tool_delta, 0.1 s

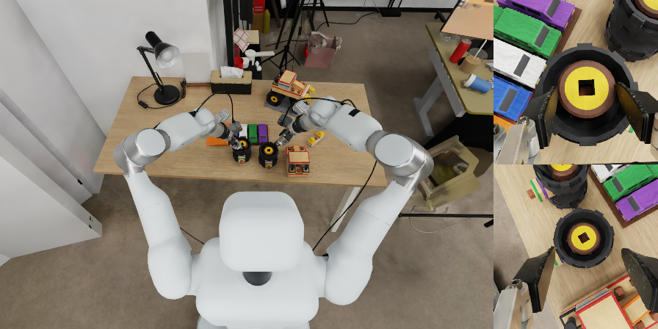R 129 990 777, -45 86 24, 48 0 88, 61. L -33 1079 820, 46 85 24, 47 0 -88, 51. Camera 1177, 0 84 55, 100 1 0

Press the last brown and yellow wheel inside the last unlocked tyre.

R500500500500500500501 L496502505499499500487
